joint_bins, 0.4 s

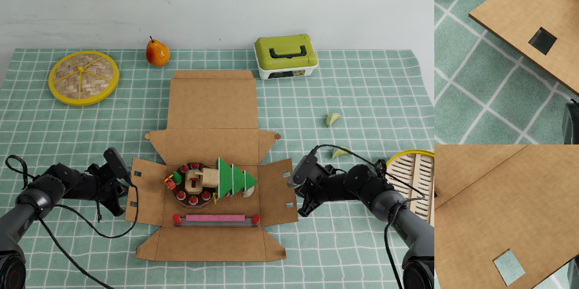R joints 1 90 -42 37 36 -81, 294 -215 47, 25 36 -90, 81 -59 -1, 0. L joints 3 90 -43 -39 38 89, 299 231 45, 25 -36 -90, -82 -57 0, 0. Camera 0 -3 851, 47 0 -88, 0 -100 0

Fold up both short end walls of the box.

144 115 123 130 132 147 0 113 114 123 126 135 109 0
